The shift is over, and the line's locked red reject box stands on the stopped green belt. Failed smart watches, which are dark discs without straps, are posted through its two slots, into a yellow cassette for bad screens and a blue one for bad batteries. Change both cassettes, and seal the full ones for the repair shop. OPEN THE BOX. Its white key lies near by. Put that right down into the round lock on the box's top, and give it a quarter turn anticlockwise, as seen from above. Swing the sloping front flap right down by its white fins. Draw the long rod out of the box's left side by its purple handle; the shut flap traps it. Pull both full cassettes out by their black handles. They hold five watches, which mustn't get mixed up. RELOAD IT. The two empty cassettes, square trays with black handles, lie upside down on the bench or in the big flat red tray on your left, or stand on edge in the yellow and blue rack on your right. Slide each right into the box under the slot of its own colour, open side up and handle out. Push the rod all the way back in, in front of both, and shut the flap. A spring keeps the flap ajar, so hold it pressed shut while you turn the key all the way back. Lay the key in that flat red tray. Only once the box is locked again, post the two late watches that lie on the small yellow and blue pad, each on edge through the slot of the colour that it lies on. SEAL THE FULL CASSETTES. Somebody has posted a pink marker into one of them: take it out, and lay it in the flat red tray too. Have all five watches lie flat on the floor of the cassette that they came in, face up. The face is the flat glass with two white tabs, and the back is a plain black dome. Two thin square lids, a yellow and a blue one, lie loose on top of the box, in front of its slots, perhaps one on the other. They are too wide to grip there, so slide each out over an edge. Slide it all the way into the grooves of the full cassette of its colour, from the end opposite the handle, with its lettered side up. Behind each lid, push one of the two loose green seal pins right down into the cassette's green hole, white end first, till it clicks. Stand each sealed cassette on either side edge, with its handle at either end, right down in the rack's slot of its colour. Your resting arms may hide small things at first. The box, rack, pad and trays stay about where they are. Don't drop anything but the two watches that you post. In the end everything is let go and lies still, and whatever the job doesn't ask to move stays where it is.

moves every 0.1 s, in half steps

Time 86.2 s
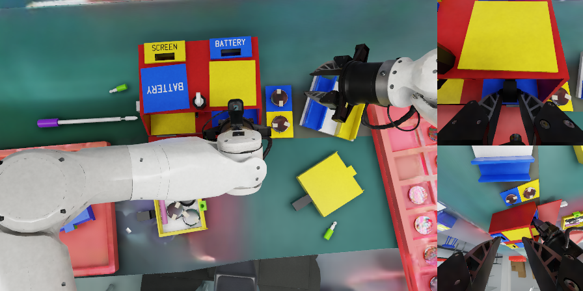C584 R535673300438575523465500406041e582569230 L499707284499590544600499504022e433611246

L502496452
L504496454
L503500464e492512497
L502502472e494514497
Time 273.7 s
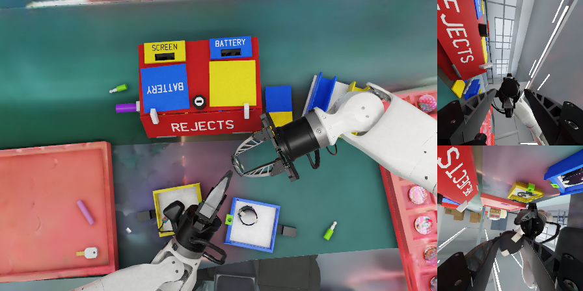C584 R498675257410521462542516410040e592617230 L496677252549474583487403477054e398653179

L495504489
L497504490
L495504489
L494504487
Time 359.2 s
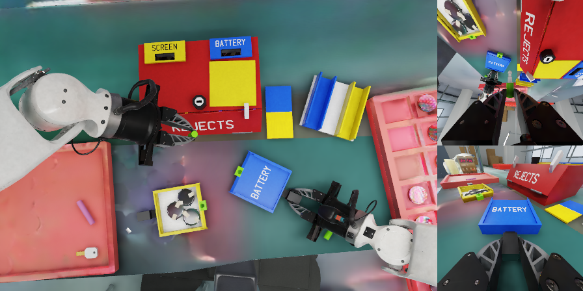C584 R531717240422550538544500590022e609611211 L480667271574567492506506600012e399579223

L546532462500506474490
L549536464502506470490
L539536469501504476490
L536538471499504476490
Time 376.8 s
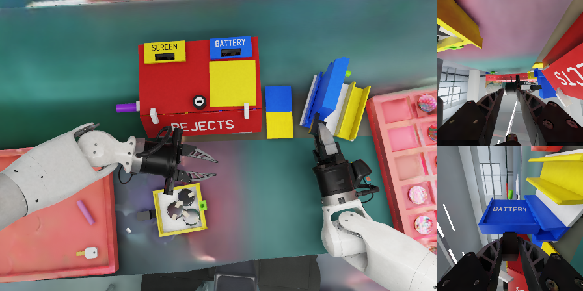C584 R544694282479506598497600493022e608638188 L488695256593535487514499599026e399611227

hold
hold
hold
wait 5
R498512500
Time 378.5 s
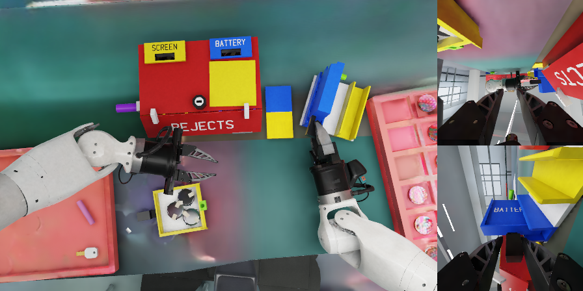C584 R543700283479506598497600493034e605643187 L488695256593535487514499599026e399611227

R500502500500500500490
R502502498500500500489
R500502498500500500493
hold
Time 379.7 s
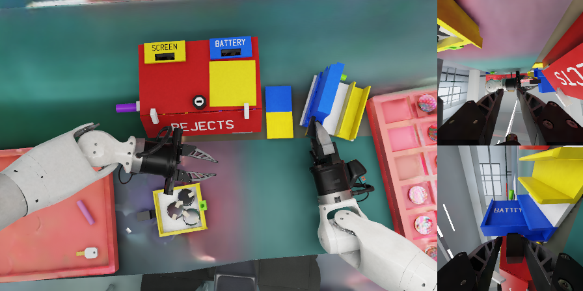C584 R543700283479506598497600494035e605643187 L488695256593535487514499599026e399611227

R500500500500500500512
R500500500500500500512
R500500500500500500506
hold
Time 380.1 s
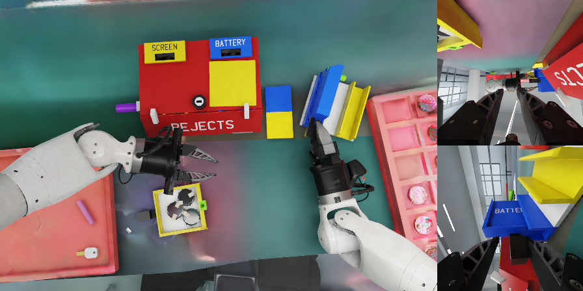C584 R543700283479506598497600494046e605643187 L488695256593535487514499599026e399611227

hold
hold
R500500500500500500512
R500500500500500500512
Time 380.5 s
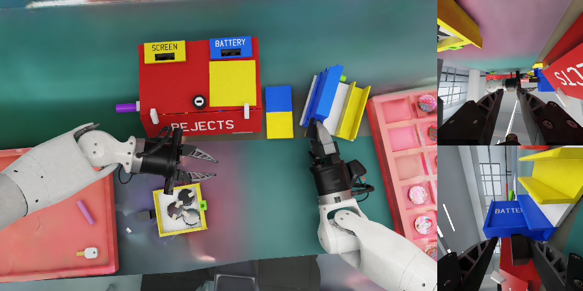C584 R543700283479506598497600494054e605643187 L488695256593535487514499599026e399611227

R500500500500500500507
hold
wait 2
R501500492
R504500484
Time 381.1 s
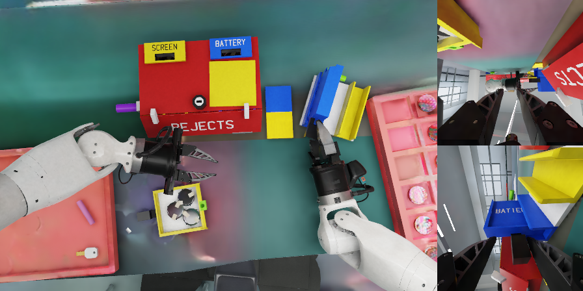C584 R543699282479505598497600494057e605643186 L488695256593535487514499599026e399611227

R505500480
R504502484
R504502484
R504502484
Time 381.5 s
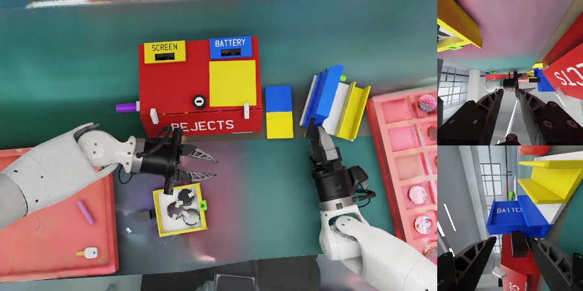C584 R544699279479505598497600494057e606642185 L488695256593535487514499599026e399611227

R504502486
R504500488
R504500488e502502482
R504502488e500502482
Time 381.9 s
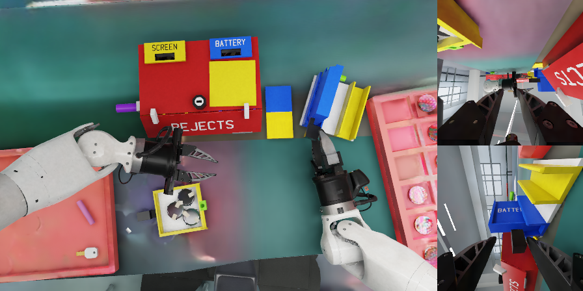C584 R545699277479505598497600494057e607641183 L488695256593535487514499599026e399611227

R504502488
R501500490
R503498490
R503500492
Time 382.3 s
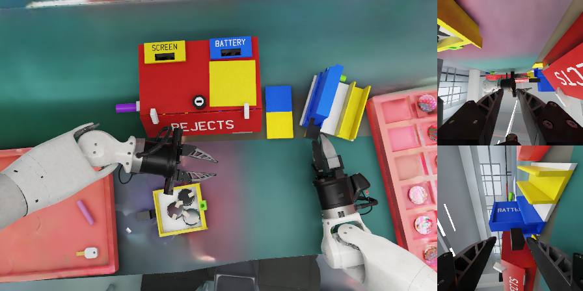C584 R545699275479506598497600494057e607641181 L488695256593535487514499599026e399611227

R503500492
R503500490
R503500490
R501502490
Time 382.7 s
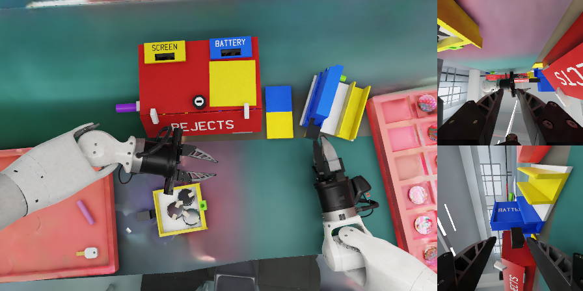C584 R545699273479505598497600494057e608641181 L488695256593535487514499599026e399611227

R501502492
R503502494
hold
hold
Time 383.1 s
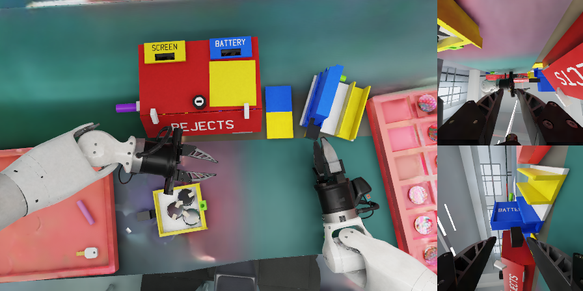C584 R546699273479505598497600494057e608640181 L488695256593535487514499599026e399611227

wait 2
R500488498
R500476498
R500470500
R500474502
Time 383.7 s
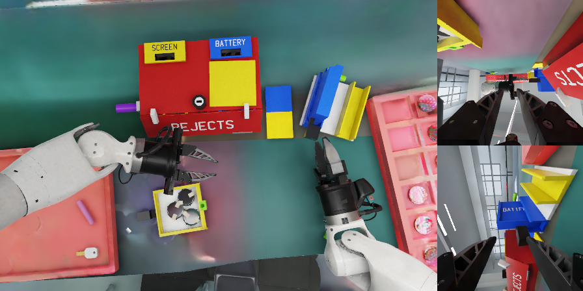C584 R546695272479506598497600493057e610637180 L488695256593535487514499599026e399611227

R500474502
R500472502
R499468504
R499468504
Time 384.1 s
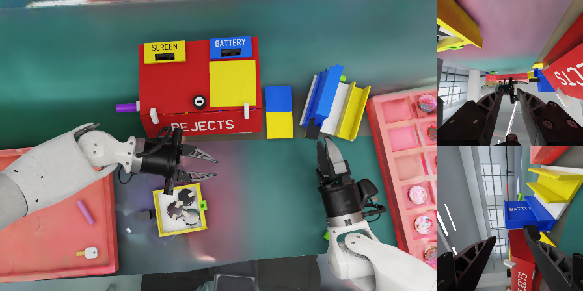C584 R546690272479506598497600493057e611634180 L488695256593535487514499599026e399611227

R501468504
R502468502
R500468502
R500478502
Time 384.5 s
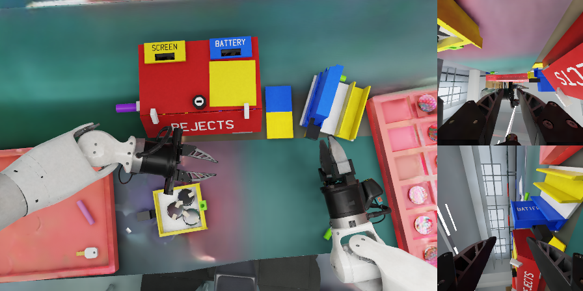C584 R546684272479506598497600493057e613630180 L488695256593535487514499599026e399611227

R500478502
R500474502
R499468504
R499468504
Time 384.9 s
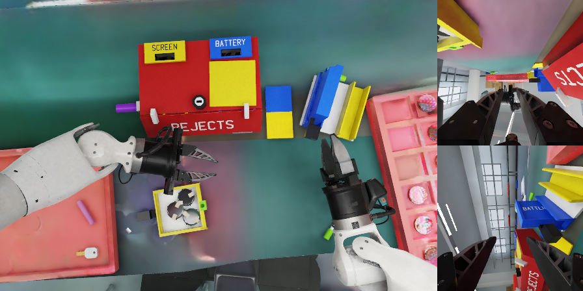C584 R546679272479506598497600493057e615627180 L488695256593535487514499599026e399611227

R502468502
R500468502
R500468502e505484491
R500476502e503492490
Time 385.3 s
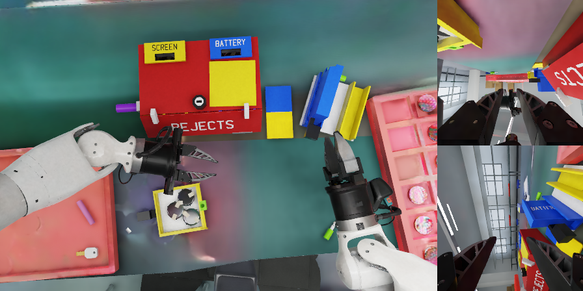C584 R546673272479506598497600494057e616623179 L488695256593535487514499599026e399611227

R500480500
R500476500
R500470502
R500468502
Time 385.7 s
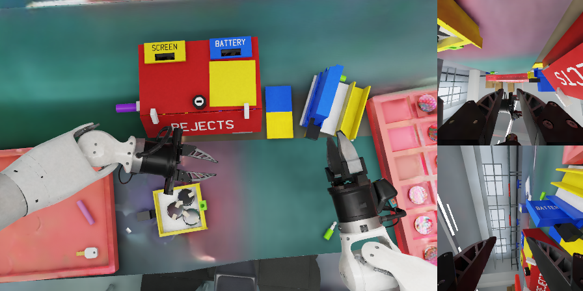C584 R546668272479506598497600493057e617620178 L488695256593535487514499599026e399611227

R500466502
R500478502
R500480502
R502474502
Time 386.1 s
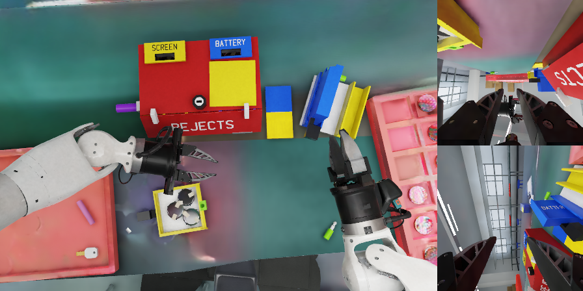C584 R546664272479506598497600493057e618617178 L488695256593535487514499599026e399611227

R500478502
R500490502
hold
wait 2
R497500504e500502502
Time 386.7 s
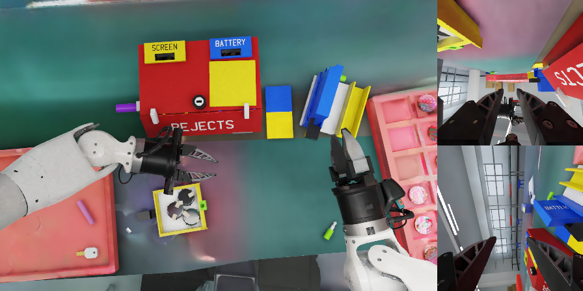C584 R546662272479506598497600494057e618615178 L488695256593535487514499599026e399611227

R492504511496498501500e499506504
R483510518493494505500e497510506
R476512527491492505500e496516512
R467516534489488505500e494520517
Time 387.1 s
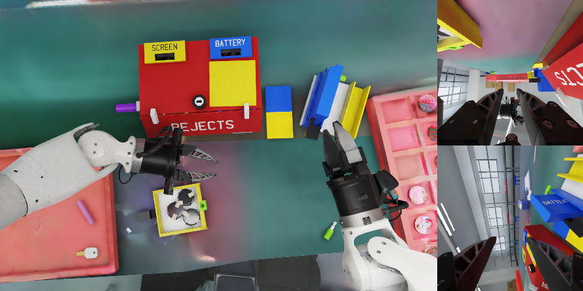C584 R541665276474511596494599487057e618618180 L488695256593535487514499599026e399611227

R454514540487484506500e493522523
R446514543485480504500e492522531
R436508544485476504500e489520537
R428502543486472500500e488518545
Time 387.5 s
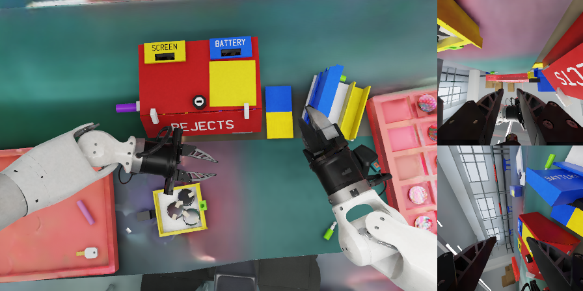C584 R529668284459522588495596474057e616622186 L488695256593535487514499599026e399611227

R422498538484468496500e485514550
R421492534485466490500e484508556
R424488528488464486500e482502560
R426484522490462483500e481494564
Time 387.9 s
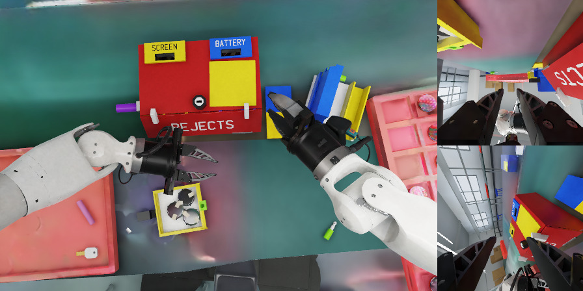C584 R512668288440536571511592463057e612623198 L488695256593535487514499599026e399611227

R437482518491462475500e479484566
R450478513494462471500e479476564
R464476511498464467500e480470560
R480478511499468464500e478464556
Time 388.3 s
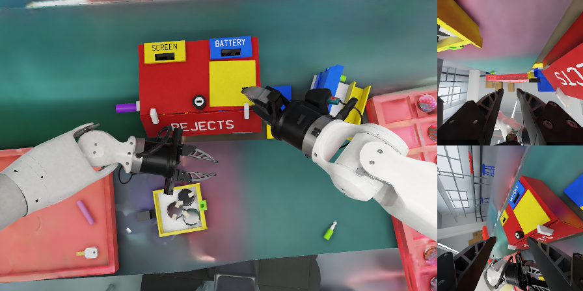C584 R503666289433554551541584464057e608618210 L488695256593535487514499599026e399611227

R492476513501472462500e479460552
R504474515503476464500e480458544
R512476516505480466500e483458536
R516478516504486468500e484462530
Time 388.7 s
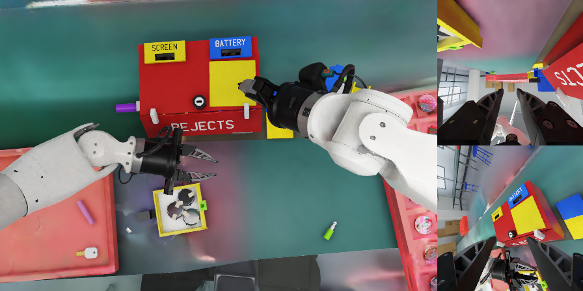C584 R504662291442570541566570474057e605611218 L488695256593535487514499599026e399611227

R516478514506490473500e487468524
R515482512505492480500e490476515
R511490508502494488500e495486509
R503496504e497494504
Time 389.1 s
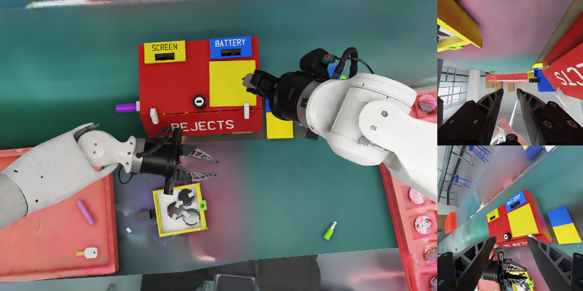C584 R507659293449576540575562479057e603606221 L488695256593535487514499599026e399611227

hold
hold
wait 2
R496508501500500498500e495500505
R487528504497496490500e479500523
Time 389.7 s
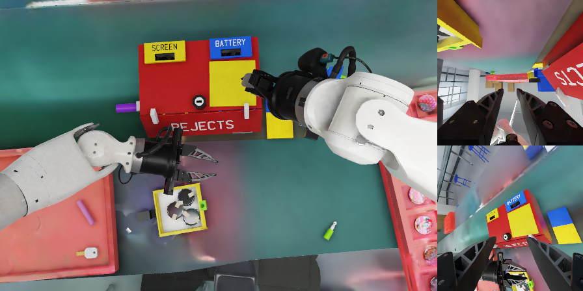C584 R506660293450577539577561479057e601606223 L488695256593535487514499599026e399611227

R475552509495490479500e455500548
R464570513492484469500e431498565
R462582515493482459500e409496575
R463582519498482451500e391494572
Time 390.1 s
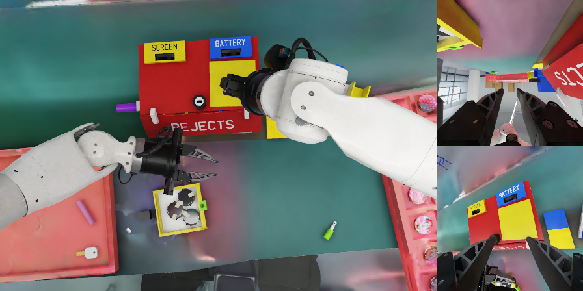C584 R499675295467589530591538486057e586606235 L488695256593535487514499599026e399611227

R467572520501480448500e382490565
R472558525505480446500e378488552
R478538531511482451500e384486539
R482522530512486457500e398488525
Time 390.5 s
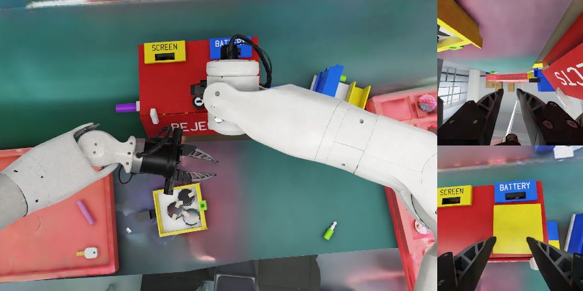C584 R493686300496595532600504501057e563604245 L488695256593535487514499599026e399611227

R488508527513490465500e419490513
R492502517509494479500e451494505
R499500508503498492500e482498502
R501500504
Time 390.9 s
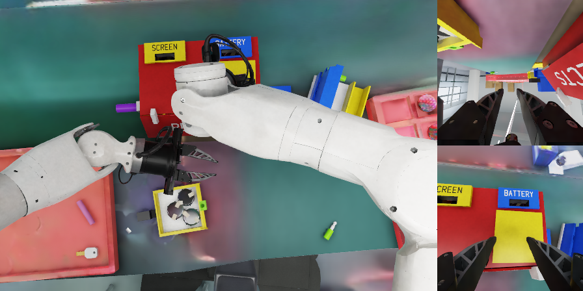C584 R492686302507593536599491504057e554602247 L488695256593535487514499599026e399611227

hold
hold
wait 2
R497510504500500500508
R495520505500500500508
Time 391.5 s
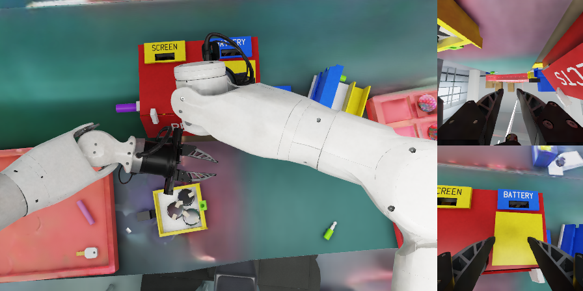C584 R492687303507593537599491504062e553603247 L488695256593535487514499599026e399611227

R498526502500500500505
R500522498
R512512500
R522506501
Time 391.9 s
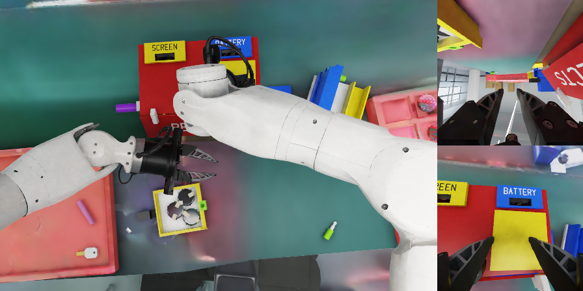C584 R493690304507593537599491504065e553604247 L488695256593535487514499599026e399611227

R530502504
R522502503
R520500501
R522500501
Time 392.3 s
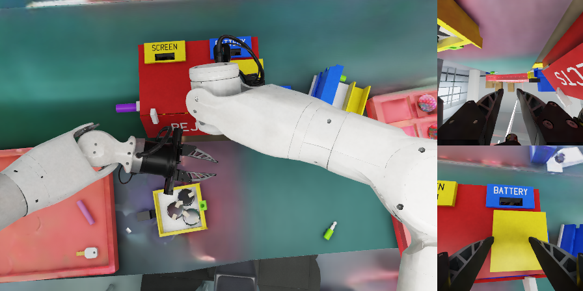C584 R497691304507593536599491504065e557604246 L488695256593535487514499599026e399611227

R524500503
R520500503
R516500500
R514500500
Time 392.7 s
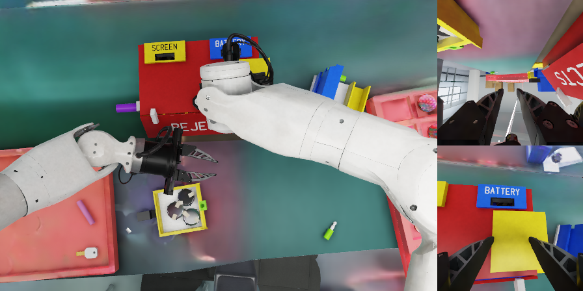C584 R501691304507593536599491504065e560604246 L488695256593535487514499599026e399611227

R514500502
R514500502
R514500502
R512500502
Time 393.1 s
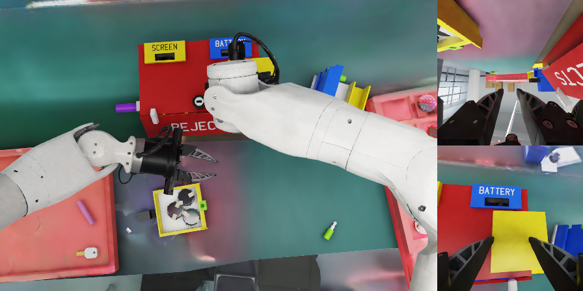C584 R504691305507593536599491504065e562603245 L488695256593535487514499599026e399611227

R508500501
R502500500
R496498499
R496490499
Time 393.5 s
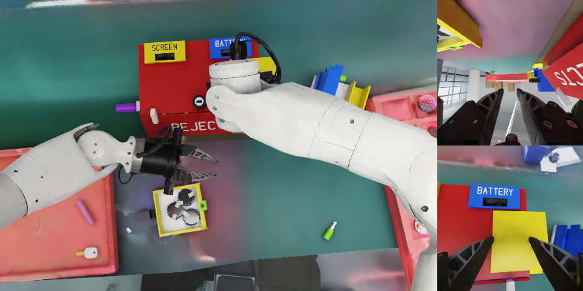C584 R504691305507593536599490504065e563603245 L488695256593535487514499599026e399611227

R496480499
R498478500
R500482500
R500490500
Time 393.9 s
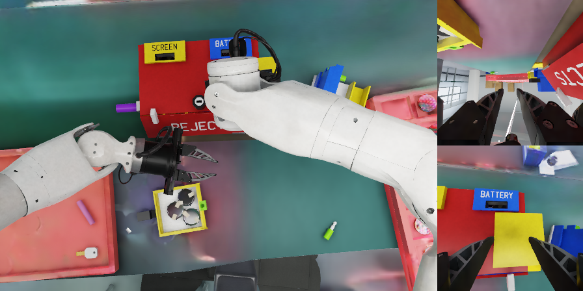C584 R504687305507593537599490504065e563601245 L488695256593535487514499599026e399611227

R500496500
hold
hold
R503488494502502502460
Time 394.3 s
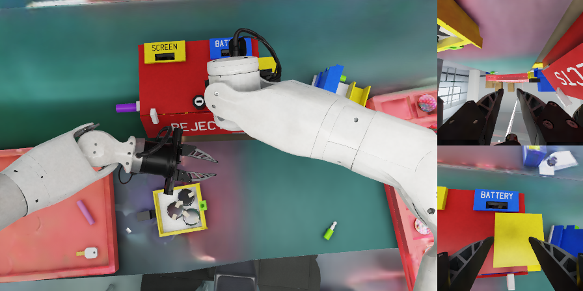C584 R504687305507593537599491504059e563601245 L488695256593535487514499599026e399611227

R505478491504506503460
R505480495504504503472
R503482496511512508491
R505482495520522513500
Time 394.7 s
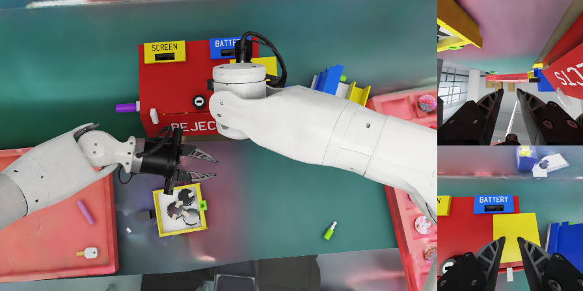C584 R505683304507590543600495495025e567600244 L488695256593535487514499599026e399611227

R506482489522524517500
R506482487522524517500
R508484485520524519500
R507488481517522521500
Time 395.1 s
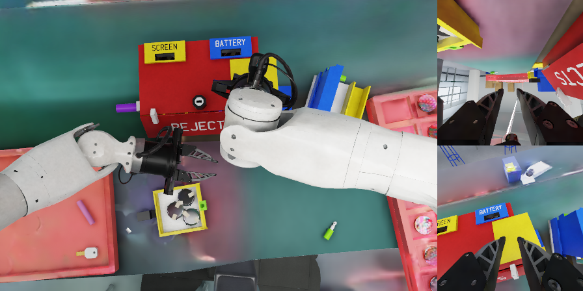C584 R507678302504583556597510477024e574600242 L488695256593535487514499599026e399611227

R511488481517524521500
R509490481517524521500e526500489
R511494481517522522500e526502489
R513494482517520522500
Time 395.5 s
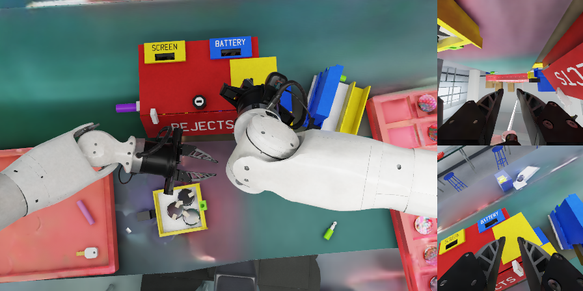C584 R509676299503575566588530463024e580602239 L488695256593535487514499599026e399611227

R515498480517522522500
R513504478517520522500
R513508478517520524500
R513510478517520526500
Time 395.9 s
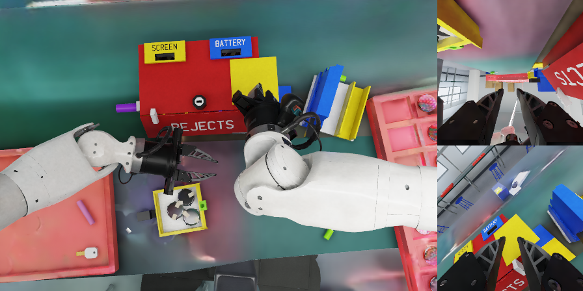C584 R512675296501565576574550455024e585607236 L488695256593535487514499599026e399611227

R511514477517518526500
R511516477517516526500e533588462
R511520479519516527500e539634435
R513528476514518528500
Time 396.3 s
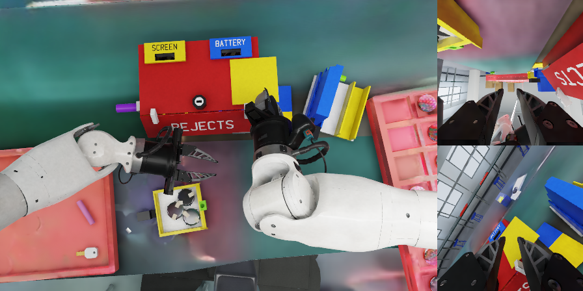C584 R514676294499552585558570458024e591624227 L488695256593535487514499599026e399611227

R511530477514516530500
R511526481518514531500e510624394
R513530482518512529500
R515532482518512529500
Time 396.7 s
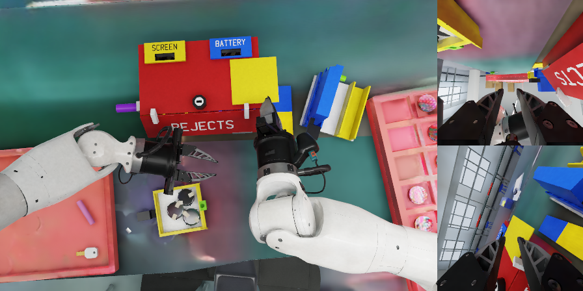C584 R515679292497538593538586466024e593646208 L488695256593535487514499599026e399611227

R514526488521512527500e485580389
R512530485521510527500
R512530487523508527500
R513528490523508525500
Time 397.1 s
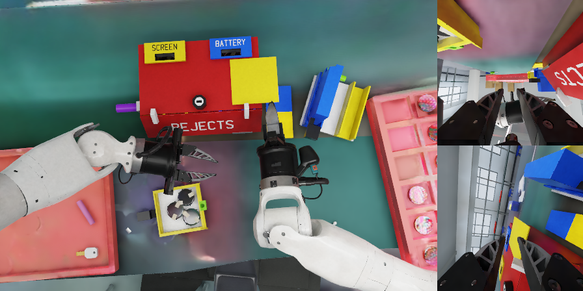C584 R517682290496519598518597482024e589658190 L488695256593535487514499599026e399611227

R509522491510504513500e467536427
R509520493512502514500e462534422
R511514495521504521500
R513524494512504514500
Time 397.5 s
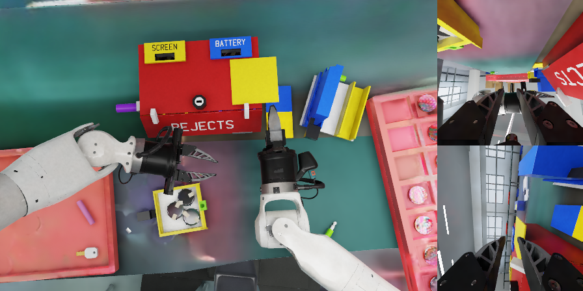C584 R517685289495506600506600494024e582664176 L488695256593535487514499599026e399611227

R509520495505502507500
R506510497505502505500e472512466
R505514495503502504500e469514461
R507516495503502504500
